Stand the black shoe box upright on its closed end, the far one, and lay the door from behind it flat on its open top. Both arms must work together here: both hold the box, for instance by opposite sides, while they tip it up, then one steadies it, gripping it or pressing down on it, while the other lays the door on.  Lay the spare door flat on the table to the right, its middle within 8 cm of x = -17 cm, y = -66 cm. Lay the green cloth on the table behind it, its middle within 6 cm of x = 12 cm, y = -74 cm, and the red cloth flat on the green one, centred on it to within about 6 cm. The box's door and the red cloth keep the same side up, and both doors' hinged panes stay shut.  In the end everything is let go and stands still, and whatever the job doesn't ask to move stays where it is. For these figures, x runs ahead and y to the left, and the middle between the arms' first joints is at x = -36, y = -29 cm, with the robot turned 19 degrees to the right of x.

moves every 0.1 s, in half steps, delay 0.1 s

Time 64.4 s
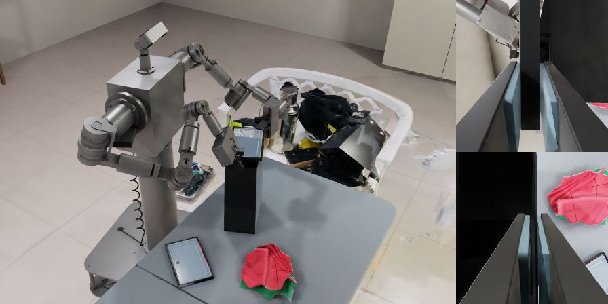C534 R514773616548587488482496402004e463751580 L532765672453498412499600499011e518766778

L500508494500500500540
L499502498500500500540
L500500500500500500532
L500500500500500500513
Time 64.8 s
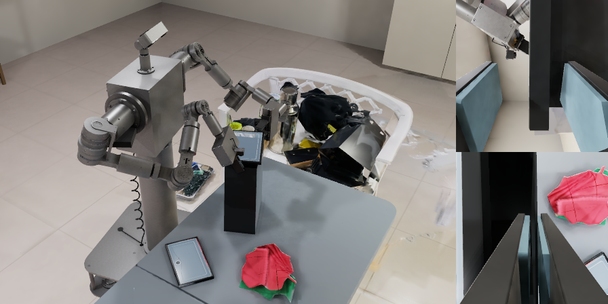C534 R514773616548587488482496402004e463751580 L532766672453499412499600499052e518767776

hold
hold
hold
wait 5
R499500498500500500514 L506500517
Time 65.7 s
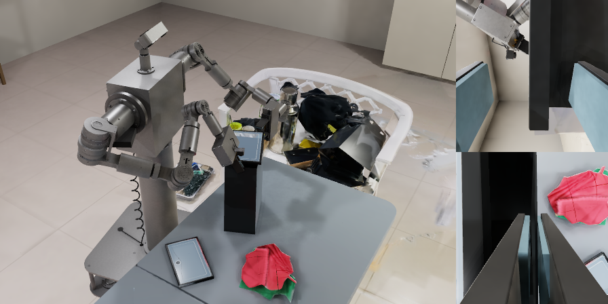C534 R514773616548587488482496402004e463751580 L532766672453499412499600499054e518766777

L511500532
R499500498500500500496 L517500549
R499500498500500500492 L520502563
L517502566
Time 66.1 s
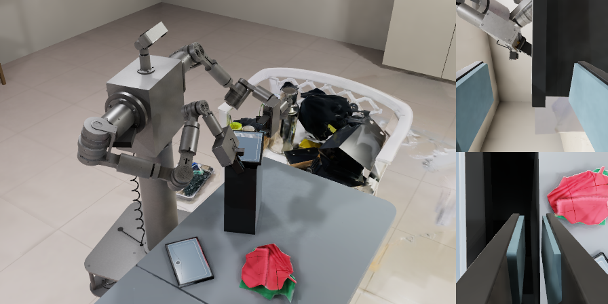C534 R514773615548587488482496402008e463750580 L535766681452498412499600499054e517765781

L515500565
R496484499 L511502549
R490468501 L507502531
R489456504 L503500516
